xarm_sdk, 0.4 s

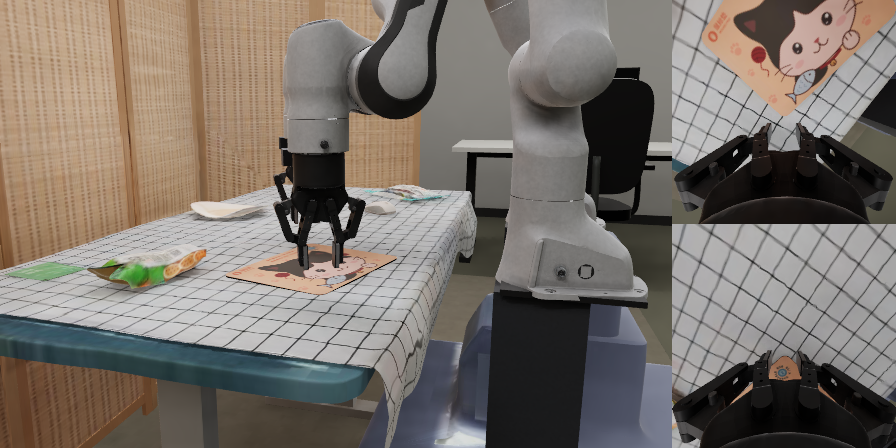R 458 110 62, 0 0 -100, -86 -50 0, 38. L 319 425 63, -1 0 -100, -87 -50 1, 38. Camera 43 1215 286, 30 -93 -20, -95 -30 0
right.set_servo_cartesian([457.6, 109.7, 61.6, -179.9, 0.3, -59.8])
right.set_gripper_position(378)
left.set_servo_cartesian([318.7, 424.7, 62.9, 179.6, 0.1, -60.3])
left.set_gripper_position(380)

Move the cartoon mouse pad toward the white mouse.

right.set_servo_cartesian([457.7, 110.8, 57.8, -180.1, -0.1, -59.9])
right.set_gripper_position(384)
left.set_servo_cartesian([317.9, 428.0, 59.6, 179.7, 0.1, -59.9])
left.set_gripper_position(383)
